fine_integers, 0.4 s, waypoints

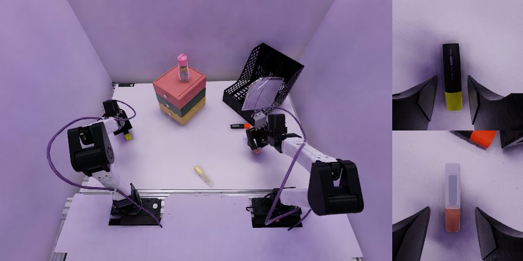R 300 -250 58, 58 29 -76, 45 -89 0, 64. L 393 432 38, 55 29 -78, 47 -88 0, 42. Camera -127 20 854, 52 2 -85, 0 -100 -2
30044,-24977,5780,-27321,-6453,-9982,6361,39282,43244,3812,-27401,-6859,-9577,4238

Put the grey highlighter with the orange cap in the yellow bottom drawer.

31228,-24599,1192,-27362,-6388,-10101,6422,41934,36311,10323,-28318,-982,-14999,4694
